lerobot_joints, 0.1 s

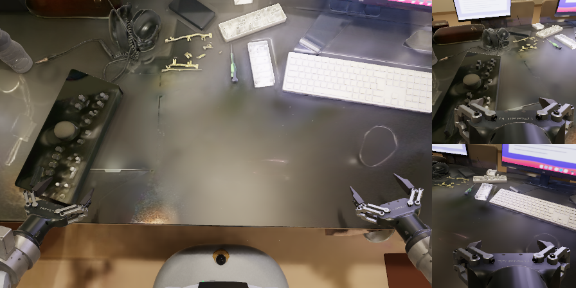R joints -121 72 71 136 19 -32 -37, 305 -342 160, 79 20 -58, 28 -96 4, 102. L joints 129 -71 -75 -136 -29 32 31, 298 347 157, 78 -21 -59, -26 -97 0, 102. Camera 144 4 962, 29 1 -96, 1 -100 -1
{"right_j1.pos": -120.6, "right_j2.pos": 71.6, "right_j3.pos": 71.0, "right_j4.pos": 135.6, "right_j5.pos": 18.8, "right_j6.pos": -31.7, "right_j7.pos": -36.6, "right_grip.pos": 100, "left_j1.pos": 129.3, "left_j2.pos": -70.9, "left_j3.pos": -74.8, "left_j4.pos": -135.9, "left_j5.pos": -29.0, "left_j6.pos": 31.5, "left_j7.pos": 30.6, "left_grip.pos": 100}

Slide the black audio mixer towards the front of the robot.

{"right_j1.pos": -120.6, "right_j2.pos": 71.6, "right_j3.pos": 71.0, "right_j4.pos": 135.6, "right_j5.pos": 18.8, "right_j6.pos": -31.7, "right_j7.pos": -36.6, "right_grip.pos": 100, "left_j1.pos": 126.1, "left_j2.pos": -68.9, "left_j3.pos": -74.1, "left_j4.pos": -135.1, "left_j5.pos": -30.4, "left_j6.pos": 35.8, "left_j7.pos": 29.0, "left_grip.pos": 100}
